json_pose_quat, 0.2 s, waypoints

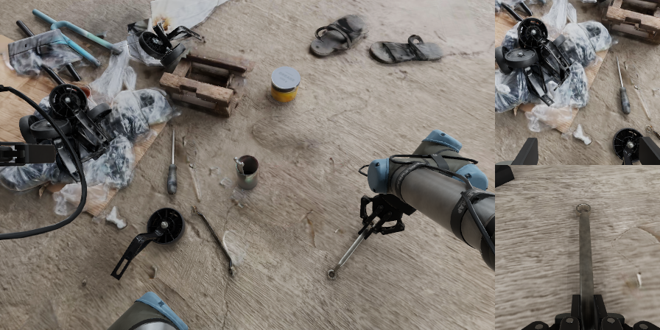R 331 -321 23, -51 49 -71, 69 72 -1, 14. L 370 372 427, 48 2 -88, 0 -100 -2, 87. Camera 108 7 895, 45 -1 -89, -2 -100 0
{"right": {"position": [0.331, -0.321, 0.023], "rotation": [0.356, -0.347, -0.856, -0.141], "gripper": 0.014}, "left": {"position": [0.370, 0.372, 0.427], "rotation": [0.010, -0.969, 0.004, -0.248], "gripper": 0.087}}

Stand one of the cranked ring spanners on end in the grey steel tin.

{"right": {"position": [0.331, -0.321, 0.033], "gripper": 0.000}, "left": {"gripper": 0.088}}
